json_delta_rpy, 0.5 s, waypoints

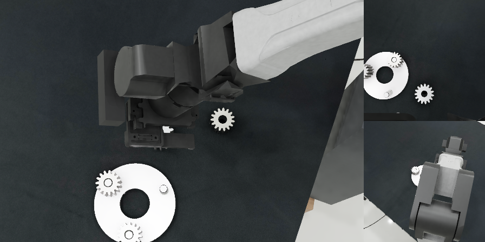R 350 154 130, 41 18 -90, 40 -92 0, 74. Camera 258 347 916, 9 -24 -97, -94 -34 0

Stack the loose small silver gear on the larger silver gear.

{"arm": {"position": {"x": -64.2, "y": -31.7, "z": -7.3}, "rotation": {"roll": -0.7, "pitch": 2.0, "yaw": -0.4}}}
